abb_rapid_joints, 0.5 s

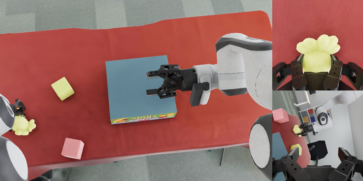R joints -6 20 -2 -131 84 86 89, 480 -52 226, 0 100 0, 26 0 97, 85. L joints 11 22 11 -133 -8 154 -64, 473 459 27, -1 1 -100, 75 -66 -1, 54. Camera 149 30 1001, 38 -5 -93, -13 -99 0
T_ROB_R: MoveAbsJ [-5.9,20.0,-2.0,-131.3,83.8,85.6,88.6], vmax, fine, tool0;
T_ROB_R: g_MoveTo 84.9;
T_ROB_L: MoveAbsJ [10.7,21.7,11.5,-133.1,-8.4,153.9,-63.9], vmax, fine, tool0;
T_ROB_L: g_MoveTo 54.1;

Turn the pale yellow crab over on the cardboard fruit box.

T_ROB_R: g_MoveTo 85.0;
T_ROB_L: MoveAbsJ [11.2,21.5,11.2,-132.4,-8.9,152.6,-63.0], vmax, fine, tool0;
T_ROB_L: g_MoveTo 3.4;
